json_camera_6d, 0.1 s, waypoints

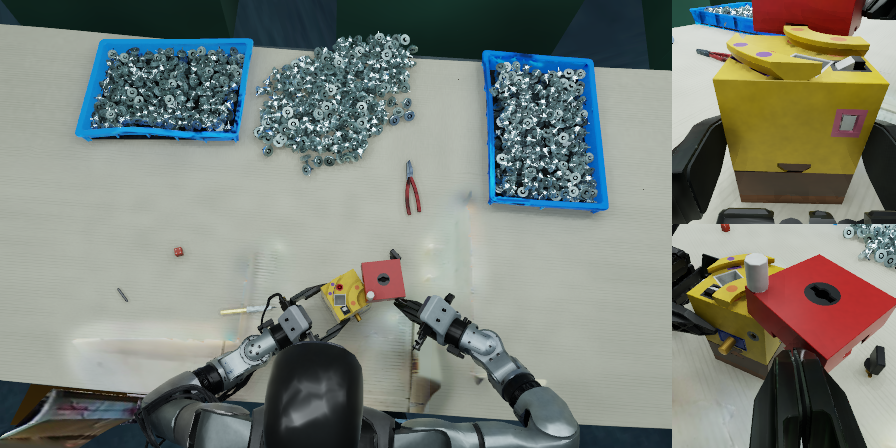R 118 146 1056, -79 -37 49, 54 -80 27, 0. L -3 154 1102, 85 -47 24, 53 81 -26, 72. Camera 1158, 1 -31 -95
{"right": {"position": [0.118, 0.146, 1.056], "rotation": [-0.289, -0.475, -0.831, 0.539, -0.798, 0.269], "gripper": 0.000}, "left": {"position": [-0.003, 0.154, 1.102], "rotation": [0.075, -0.348, -0.935, 0.526, 0.810, -0.259], "gripper": 0.072}}

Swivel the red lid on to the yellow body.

{"right": {"position": [0.120, 0.133, 1.059], "rotation": [-0.294, -0.460, -0.838, 0.518, -0.813, 0.265], "gripper": 0.000}, "left": {"position": [-0.003, 0.154, 1.102], "rotation": [0.076, -0.346, -0.935, 0.529, 0.809, -0.256], "gripper": 0.032}}
